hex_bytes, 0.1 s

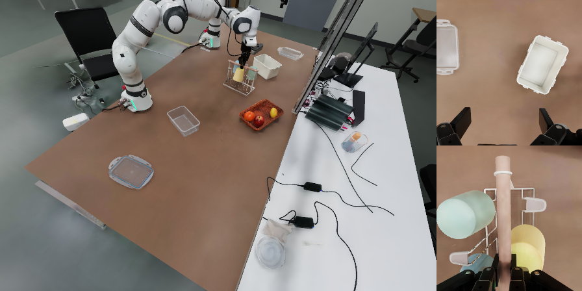R 226 675 1216, -1 100 -1, -58 -1 -81, 16. L 522 408 1619, 4 100 -1, -53 1 -85, 88. Camera 868, 6 81 59, 100 -7 0

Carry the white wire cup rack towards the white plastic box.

7FF800832800800800FFF800800800800800800000
